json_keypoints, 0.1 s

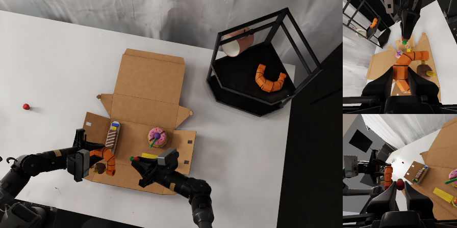R 245 -29 209, 26 93 -24, 59 -35 -73, 21. L 248 92 227, 42 -66 -62, -85 -6 -52, 35. Camera 122 -165 1272, 27 6 -96, 21 -98 0
{"right": {"points": [213.3, -141.2, 238.4, 232.8, -21.8, 224.3, 256.9, -36.4, 194.4]}, "left": {"points": [197.4, 171.1, 301.7, 224.4, 90.6, 212.6, 271.7, 93.8, 241.2]}}

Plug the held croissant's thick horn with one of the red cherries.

{"right": {"points": [197.3, -138.2, 242.1, 209.7, -19.9, 222.9, 221.1, -25.4, 207.4]}, "left": {"points": [197.7, 172.3, 304.5, 241.8, 93.1, 225.3, 258.7, 94.4, 235.8]}}
